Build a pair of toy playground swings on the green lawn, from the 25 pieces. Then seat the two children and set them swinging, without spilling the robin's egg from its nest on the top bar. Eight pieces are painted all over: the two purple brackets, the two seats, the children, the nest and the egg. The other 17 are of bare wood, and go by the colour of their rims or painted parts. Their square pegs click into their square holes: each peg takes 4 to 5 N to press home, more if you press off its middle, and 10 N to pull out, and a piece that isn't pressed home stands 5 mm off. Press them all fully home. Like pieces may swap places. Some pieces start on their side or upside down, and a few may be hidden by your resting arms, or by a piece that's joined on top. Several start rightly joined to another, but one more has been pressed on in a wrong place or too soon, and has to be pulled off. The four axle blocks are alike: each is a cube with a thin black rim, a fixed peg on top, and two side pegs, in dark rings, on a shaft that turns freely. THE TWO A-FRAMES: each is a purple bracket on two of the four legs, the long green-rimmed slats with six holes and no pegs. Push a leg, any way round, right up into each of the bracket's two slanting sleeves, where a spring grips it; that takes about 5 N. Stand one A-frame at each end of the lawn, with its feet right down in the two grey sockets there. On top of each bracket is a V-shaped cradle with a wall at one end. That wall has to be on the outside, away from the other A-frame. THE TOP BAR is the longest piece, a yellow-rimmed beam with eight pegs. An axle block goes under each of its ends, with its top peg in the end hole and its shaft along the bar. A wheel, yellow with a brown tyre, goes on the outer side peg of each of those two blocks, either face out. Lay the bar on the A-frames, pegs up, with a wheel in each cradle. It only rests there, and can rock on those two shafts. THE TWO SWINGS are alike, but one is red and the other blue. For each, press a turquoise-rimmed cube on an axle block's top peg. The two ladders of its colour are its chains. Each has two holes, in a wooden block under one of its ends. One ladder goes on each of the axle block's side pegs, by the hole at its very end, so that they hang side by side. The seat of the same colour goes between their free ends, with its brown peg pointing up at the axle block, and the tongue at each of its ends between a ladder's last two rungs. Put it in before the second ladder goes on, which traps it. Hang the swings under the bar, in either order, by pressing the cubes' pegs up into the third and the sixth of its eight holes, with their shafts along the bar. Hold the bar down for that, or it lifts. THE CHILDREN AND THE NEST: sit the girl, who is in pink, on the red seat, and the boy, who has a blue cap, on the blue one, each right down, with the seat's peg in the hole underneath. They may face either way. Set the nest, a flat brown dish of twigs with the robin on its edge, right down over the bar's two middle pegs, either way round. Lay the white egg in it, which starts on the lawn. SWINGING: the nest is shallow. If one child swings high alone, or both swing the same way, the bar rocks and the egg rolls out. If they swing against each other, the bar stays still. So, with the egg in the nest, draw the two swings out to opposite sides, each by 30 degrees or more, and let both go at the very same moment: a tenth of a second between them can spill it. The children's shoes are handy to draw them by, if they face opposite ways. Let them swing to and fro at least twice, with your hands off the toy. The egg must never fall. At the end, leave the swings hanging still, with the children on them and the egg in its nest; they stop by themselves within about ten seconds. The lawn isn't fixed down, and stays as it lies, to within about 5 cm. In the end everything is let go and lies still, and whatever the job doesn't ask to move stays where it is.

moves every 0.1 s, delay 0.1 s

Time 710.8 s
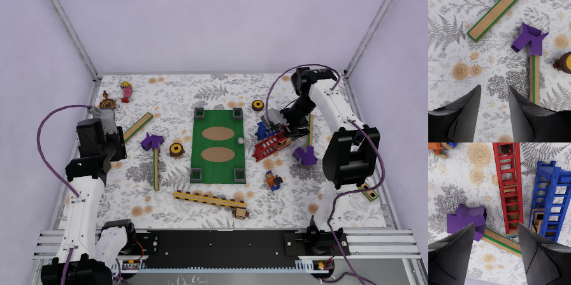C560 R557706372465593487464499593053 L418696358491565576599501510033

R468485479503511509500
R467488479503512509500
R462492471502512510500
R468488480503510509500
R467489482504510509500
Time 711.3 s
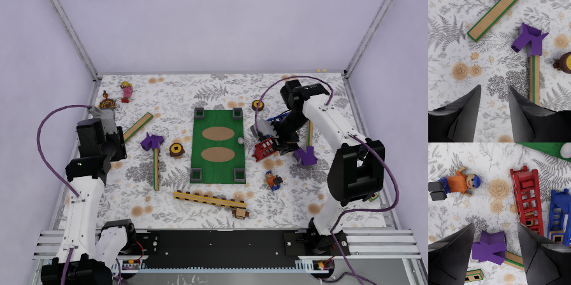C560 R547707360459590488473500596053 L418696358491565576599501510033

R467492482503511510500
R462497474502512510500
R467492481503510509500
R467491485504511510506
R466494485503511511506
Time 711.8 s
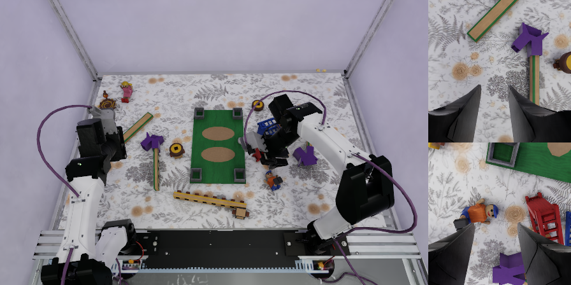C560 R538709351453588493481499598054 L418696358491565576599501510033

R462499478502511511500
R458499475502511512500
R457498478503513513500
R460497482503513513500
R460498483503514513500
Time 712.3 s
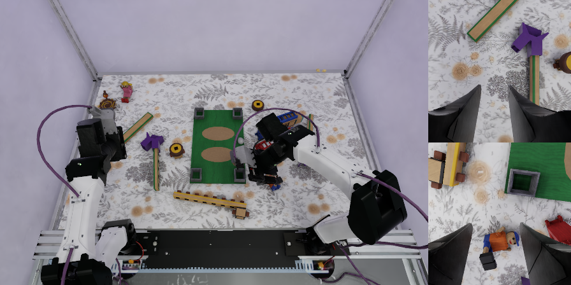C560 R527716337448585495490500599058 L418696358491565576599501510033

R459499484503514513500
R462499487504514513500
R464497492504514513500
R467494497505514513500
R469492500505513512500
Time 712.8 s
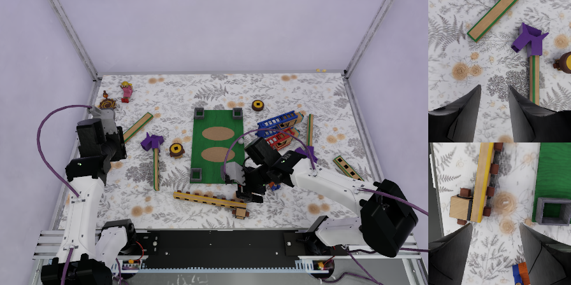C560 R518722327442581498500502600058 L418696358491565576599501510033

R472490501505512512500
R475488504505511511500
R477487505505510511500
R480484507505508510500
R481484506505507510500
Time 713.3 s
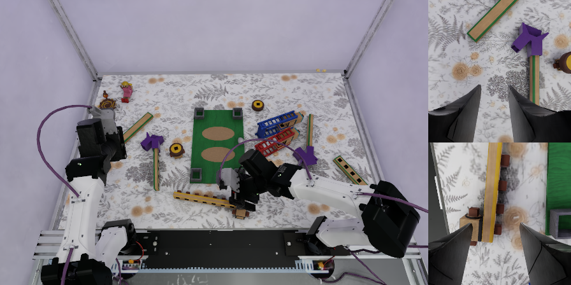C560 R514725324438579503508502600058 L418696358491565576599501510033

R482484506504507510500
R482486503504507511500
R482487502504508511500
R482485504504507511500
R483482507505506510500
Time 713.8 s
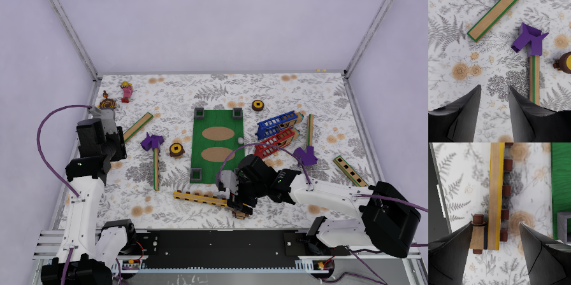C560 R512727322437577506513503599058 L418696358491565576599501510033

R483480509505505510500
R485481508505504509500
R487482507505503508500
R487482507504503507500
R487482507504503507500
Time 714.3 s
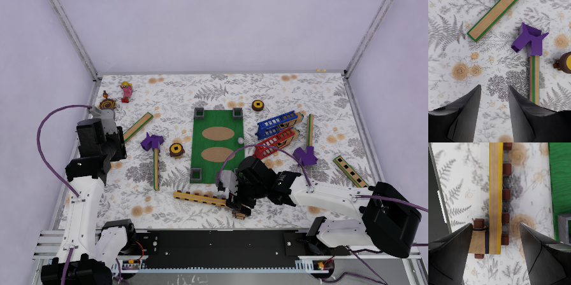C560 R511727323435576508515503599058 L418696358491565576599501510033

R487482507504502507500
R487482507505502507500
R487482507505502507500
R487482507505502507500
R487482507504502507500
R487482506504502507500
R488483506504502507500
R489483506504502507500
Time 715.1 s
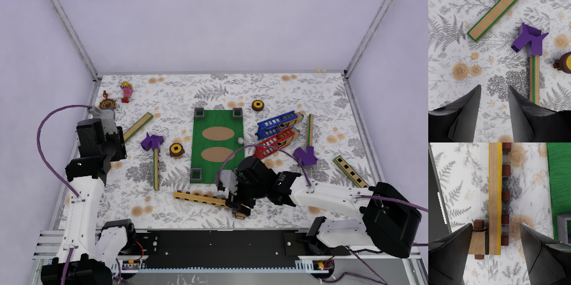C560 R511726323435575509516502599058 L418696358491565576599501510033

R490484506504502506500
R490485506504502506500
R491486505503501505500
R491487505503501505500
R491487505503501505500
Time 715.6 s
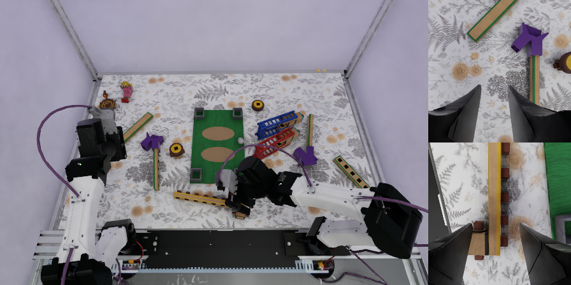C560 R511726323434574510516502599058 L418696358491565576599501510033

R491487505503501505500
R491487505503501505500
R491487505503501505500
R491487505503501505500
R492489504502501504500
R494491503502501503500
R495493503
R496494503
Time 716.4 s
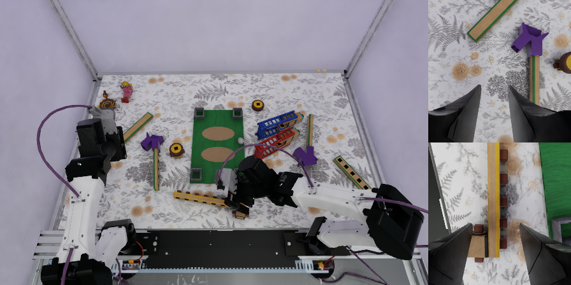C560 R509724323432572511517501599058 L418696358491565576599501510033

R496494503
R496494503
R496494503
R497494503
R496494503
R496494503
R496494503
R496494503
R497495503
R497494503
R497495502
R497495502
R497496502
R497496502
R497496502
R497496502
R497496502
R498496501
R499498501
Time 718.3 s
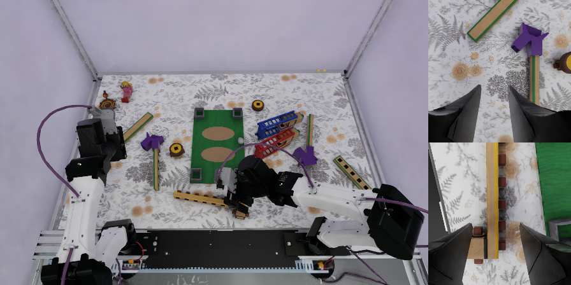C560 R508723324431571512517500599058 L418696358491565576599501510033

hold
hold
R496506501
R492512502
R489519502500500501500
R490525502
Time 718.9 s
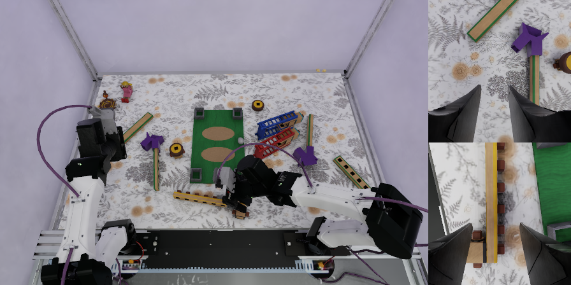C560 R506723325430570513517499599058 L418696358491565576599501510033

R492525501
R497523499
R499522498
R501521497
R502522497499501497500
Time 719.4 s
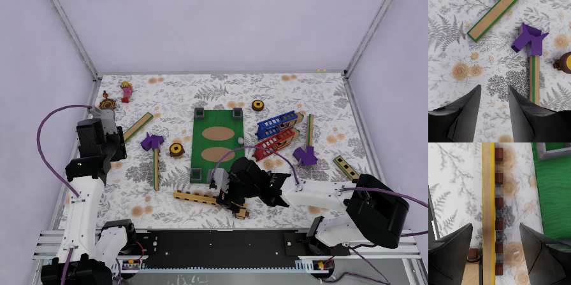C560 R501727327428568514517498599058 L418696358491565576599501510033

R504524496498501497500
R505522496498501497500
R506521496498501497500
R506520496498500496500
R507519495498500496500
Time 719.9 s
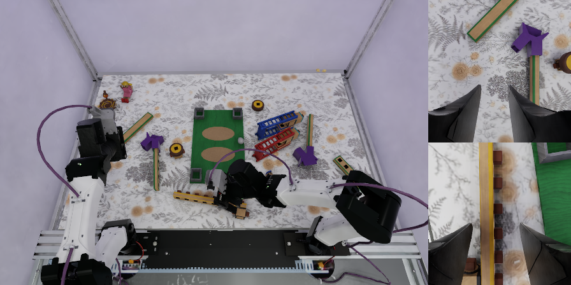C560 R500730327428568514518498598058 L418696358491565576599501510033

R508518494498500496500
R509516494498500496500
R509515494498500496500
R510516494497500496500
R510516494497500496500
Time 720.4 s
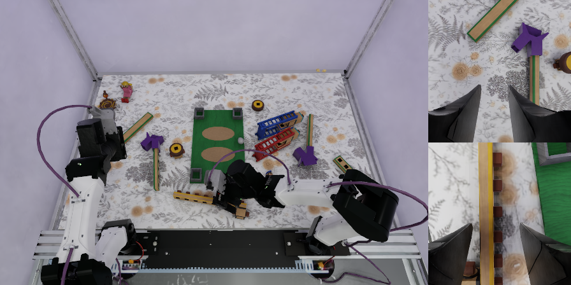C560 R499730327428567515517497598058 L418696358491565576599501510033

R510516494497500496500
R510516494497500496500
R511516493497500496500
R510514494497500496500
R506509496498500497500
R503504498
R503504498
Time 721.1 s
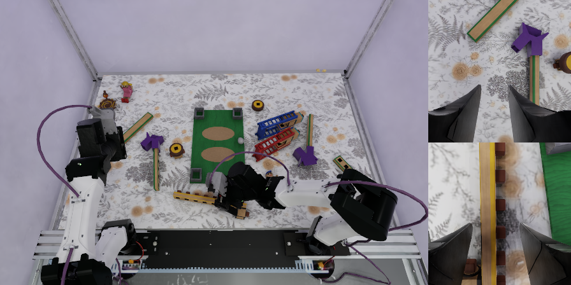C560 R501734326430570513517499598058 L418696358491565576599501510033

R503504498
R503504498
R503504498
R503504498
R503504498
R503504498
R503503498
R503503499
R502502499
R502502499
R502502499
R502502499
R502502499
R502502499
R502502499
R502501499
R502501499
R502501499
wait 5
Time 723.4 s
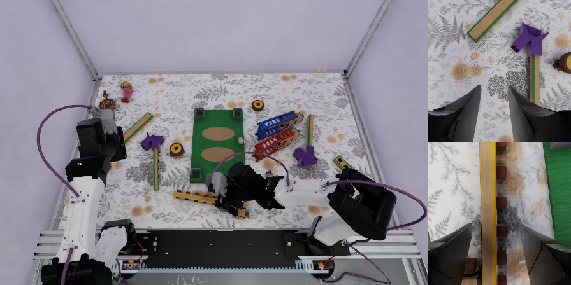C560 R502734326431571513517499598058 L418696358491565576599501510033

hold
R500500500500500501460
R500500500500500501460
R499499500500500501460
R498498500501500501473
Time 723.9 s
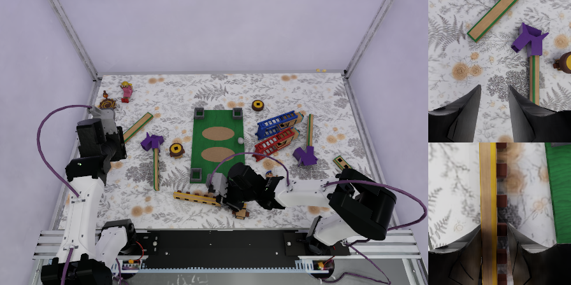C560 R502735325431571513518499598027 L418696358491565576599501510033

R498498500501500501473
R498498500500500501473
R499498501
R498498501
R498498501
R498498500
R498498500
R498498500
R498498501
R498498501
R498498501
R498498500
R498498500
R498498500
R498498501
R498498501
R498498501
R498498501
R498498501
R498498501
R498498500
R498498500
R498498500
R499491501 L503496503499497498500
R498483500 L506491505497494497500
R499471500502500501490 L512485509494488493500
R497458501504500501490 L515479511492482491500
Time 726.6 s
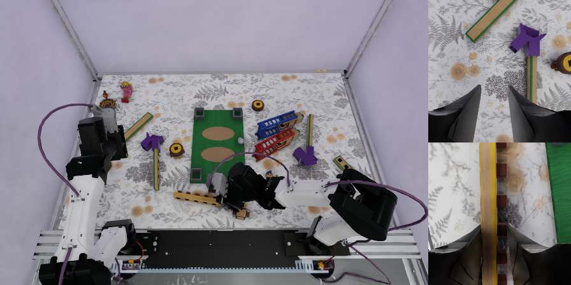C560 R503734325432572512518500598027 L420693360491565575599500512033

R492453510513500501490 L517483512489477489500
R488453516520500500490 L517488509487474488500
R487464524525500497490 L516494507485472488508
R487471532528501496490 L516493506486471488508
R484474541531501496490 L517496507486471489510
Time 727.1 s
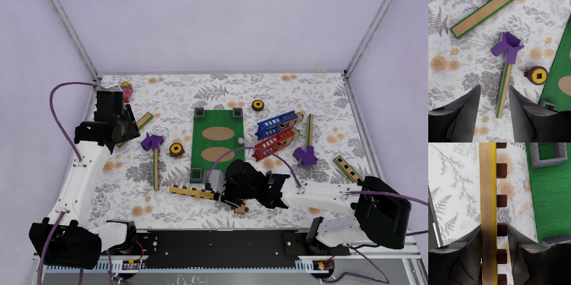C560 R500721328432570522517485597027 L430686369486576563593489534040

R480476547532502496490 L518500506485471489505
R476476553533501497490 L519504505485471489508
R473473557534501499490 L519506505485472489505
R476471546528501502490 L511507499488478493500
R475469547529501503490 L511509499488479493500
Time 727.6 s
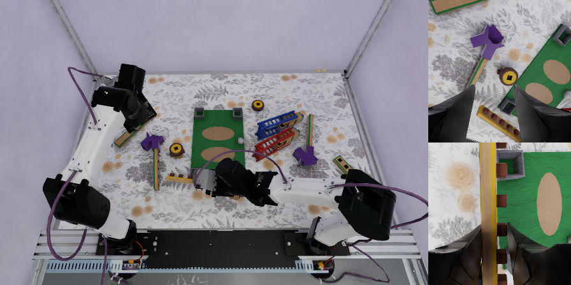C560 R496721341439567541513457589027 L440685377483587547578483560049

R473468550530501503490 L513510500487478493500
R475469544526501504490 L510507501490482495500
R473469546527501503490 L514511502489482494509
R474467550529501504490 L516515500487480493509
R476466545526502504490 L514510499489484493506
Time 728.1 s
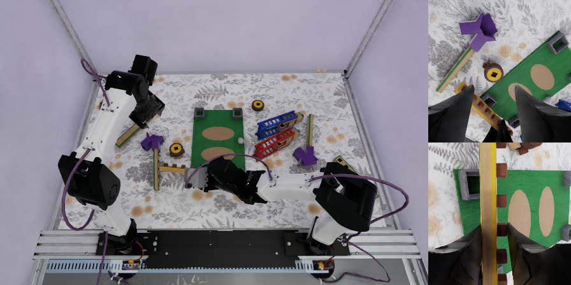C560 R489720351439558554509438578027 L445687381482592535563484576057

R477467549528502504490 L517515501488482492505
R476465551530502503490 L518519499486481491505
R478465544526502505490 L515513498488484493500
R478465547528503504490 L518518500487483492500
R478463548530503504490 L519522499486481491500
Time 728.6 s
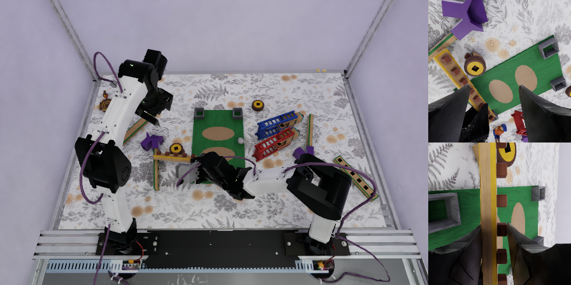C560 R483720363440547564505422562027 L452693386486596524547485587062

R474461554533503504490 L520525501485478489500
R477463554534503503490 L518528501484477489500
R485463543528504504490 L512522496486482492500
R488460538527504504490 L509516494488485494500
R488459533526504505490 L507511492490489495500
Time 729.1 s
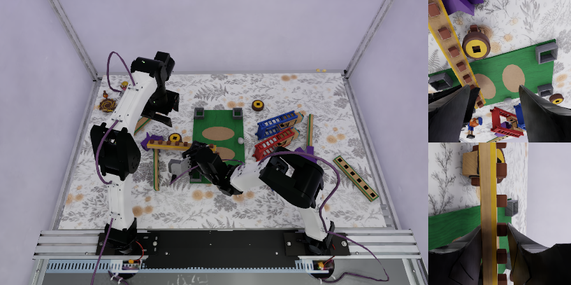C560 R476720376439531573501409541027 L458702391494599510526492596062

R488460532525504505490 L506509493491490496500
R492465527522504505490 L504510492491492497500
R495466524520504504490 L502508491492494498500
R495465522520504505490 L499505489493496499500
R495465521519504505490 L498503489494497500500
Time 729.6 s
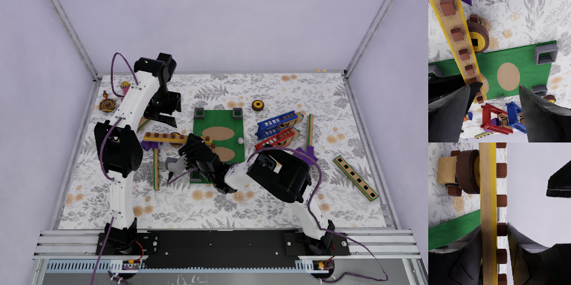C560 R472717383439519577500403524027 L461703392497600507519493598062

R496467520519504505490 L497503489494498501500
R497468519518504504490 L497503489494498501500
R498469516516504505490 L497503489494498501500
R499469515517504505490 L497503489494498501500
R500469514519503505490 L497503489494498501500
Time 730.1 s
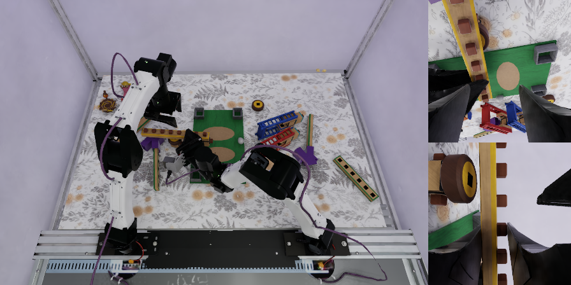C560 R470716386438510578499401512027 L461703392498600507519493598062

R501470512517504505490 L497503489494498501500
R502471511513504506490 L497503489494498501500
R502470509510503506490 L497503490494499501500
R501468508509503507490 L498503492496499500500
R501470508508503507490 L499502495
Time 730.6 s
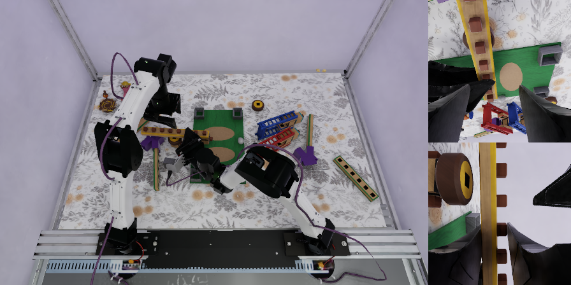C560 R470715387438505579497400505027 L460704390497600504518497598062

R501471508508503507490 L499501498
R501472508508503507490 L499502498
R501472508508503506490 L499501498
R501473508507503506490 L499502498
R501474508507503506490 L498502498
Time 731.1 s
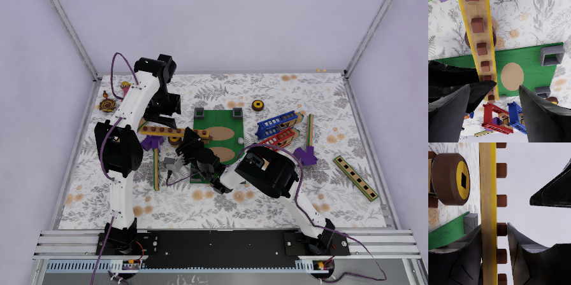C560 R470715387438504579498400504027 L460704390497600503518497598062

R501474508507503506490 L498502498
R501474508507503506490 L499502498
R501474508507503506490 L498502498
R501474508507503506490 L498502498
R501474508507503506490 L498501498
R502476507506503506490 L498502498
R503484505504503504490 L498502498
R503492502502502502490 L498502498
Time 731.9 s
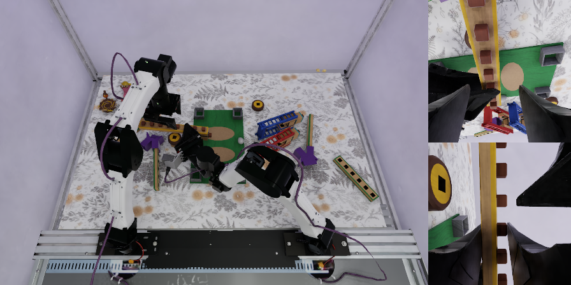C560 R469709389440497580502400499027 L460704390497600503518497598062

R502496501 L499502498
R501497501 L499502498
R501497500 L498501498
R501497500 L498502498
R501497500 L498502498
R501497500 L498502498
R501498500 L498502498
R501498500 L498502498
R500498500 L498502498
R500498500 L498501498
hold
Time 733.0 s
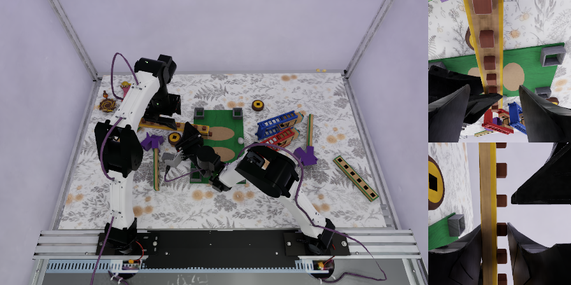C560 R470709389440497580503400498027 L460704389497600502518498598062

hold
hold
L498506499499498500500
L497512499498497499500
L498518500498497498500
L499517504501497498500
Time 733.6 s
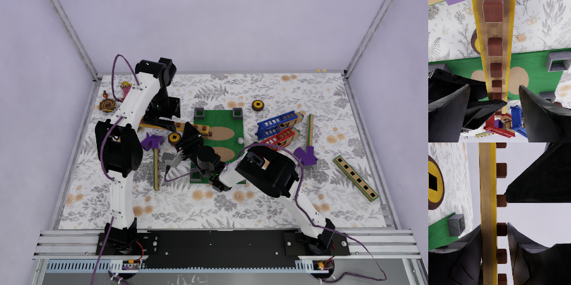C560 R470709389441497580503400498027 L459709387497600497516503599062

L501514506503498498500
L503508508504498498500
L503503509506499498500
L503501509506499498500
L502502507505499498500
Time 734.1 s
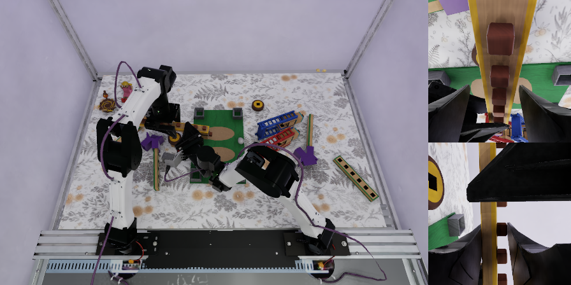C560 R470709389441497580503400498027 L459716387497600495514505599062

L502500507505499498500
L502496507506499498500
L501496507505499499500
L501496507505499499500
L501494507505500499500
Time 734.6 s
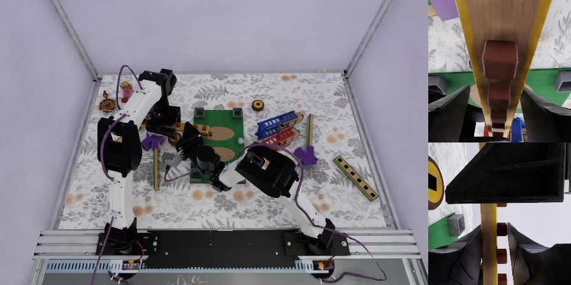C560 R470709389441497580503400498027 L459718387498600495514505599062

L501493506505500499500
L501493505505500499500
L501493505504500499500
L501492505504500499500
L501490505505500499500
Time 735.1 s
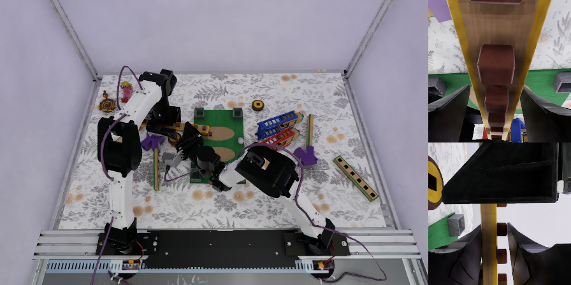C560 R470709389441497580503400498027 L459719387498600496514505599062

L501490505505500499500
L501490505505500499500
L501491505504500499500
L501491504504500499500
L501491504504500499500
L501492504504500499500
L500493504503500499500
L500494503503500499500
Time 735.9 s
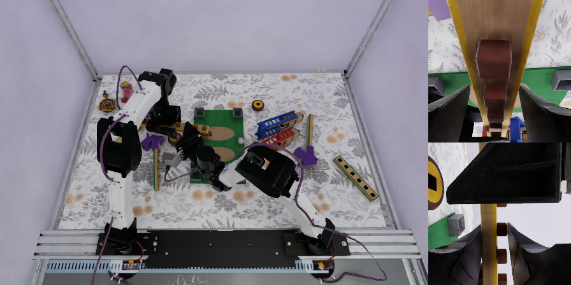C560 R470709389441497580503400498027 L459718388498600497514503599062

L500494503
L501494503
L501494503
L501494503
L501494503
L501494503
L501494503
L501495502
L500498502
L500499501
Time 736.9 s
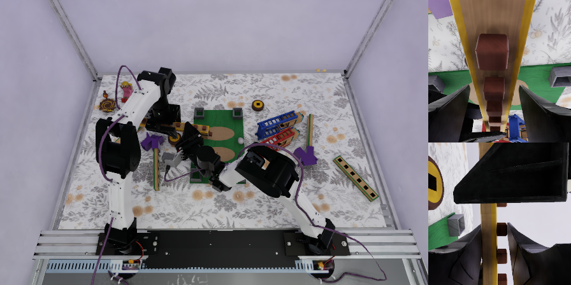C560 R470709389441497580503400498027 L459717388499600499514501599062

hold
hold
L500500501500500500460
L500500501500500500460
L500500501500500500460
L500500499500500500470
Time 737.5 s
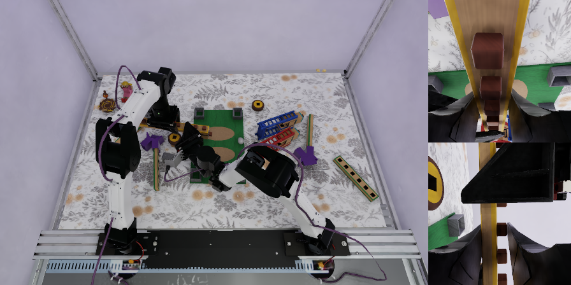C560 R470709389441497580503400498027 L459717389499600500514500599030

L500500499500500500470
L500500499500500500470
hold
hold
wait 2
R499500499500500500522 L502500499
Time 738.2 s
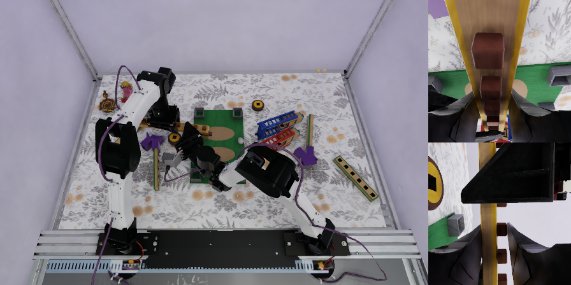C560 R470709389441496580503400498027 L459717389499600500514500599030

R498500498500499500522 L503500498
R498500498500499500521 L503500499
R499502498 L503500499
R499504499 L503499499
R499506499 L503499499
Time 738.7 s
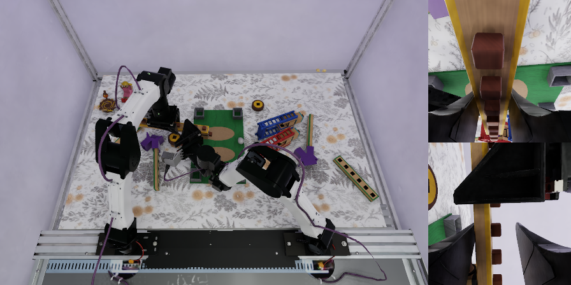C560 R470707389441495580504400497048 L459717389499600500514500599030

R504507493 L503499499
R508507487 L503499499
R516509477 L502492502502501500490
R523513469 L500486506504500499490
R523513466 L495472510509502499490
R519512468 L491459513514504498490
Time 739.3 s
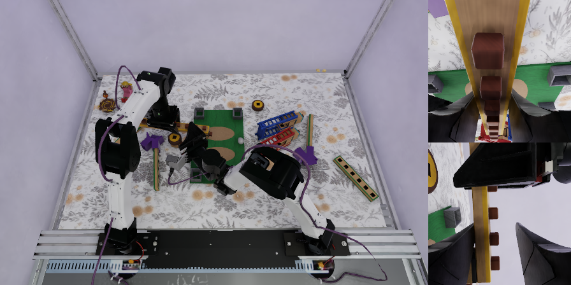C560 R475706383441495580504400497048 L460716389500600500513500599030

R518512472 L487448517518505497490
R520513476496503501500 L475450515518508498490
R522513478493505504500 L466457513517511500490
R522513480491507507500 L461467510514513502490
R525513482489508509500 L458480504511515504490
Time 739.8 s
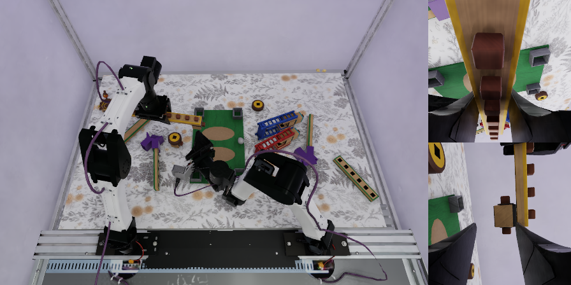C560 R481705375443494582508400498048 L450700391502598518518482597030

R529514485488509510500 L457490500508517505490
R532516486487509510500 L456497496506518506490
R534516488487509511500 L456502493505519506490
R534517488486509511500 L457506492504519506490
R534517488486509511500 L459508490503519506490
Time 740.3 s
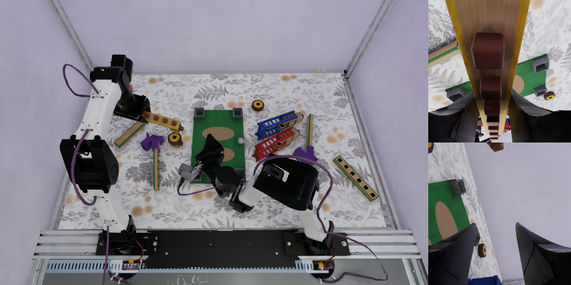C560 R492703371453494588524403506048 L432698386499598521533480592030

R536518490486510511500 L461511489502519506490
R538521491486510509500 L462514488502519505490
R540524492485510507500 L463516486501518505490
R541526492484509506500 L465518485500518504490
R541525493484509507500 L467520484499518504490
